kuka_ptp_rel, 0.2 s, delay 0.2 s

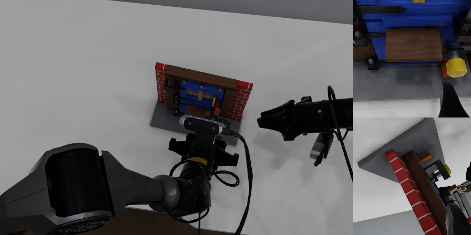R joints -6 121 -59 69 61 70, 348 -166 127, 7 80 -60, -80 40 44, 16. L joints -66 132 -65 -83 -44 36, 313 -48 84, 77 -12 -63, -13 -99 3, 31. Camera 5 -17 886, 39 5 -92, 13 -99 0

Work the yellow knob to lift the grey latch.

R: GRIP(15.7)
L: PTP_REL {A1 1.30, A2 2.14, A3 -2.29, A4 0.89, A5 0.47, A6 -0.02}
L: GRIP(31.2)
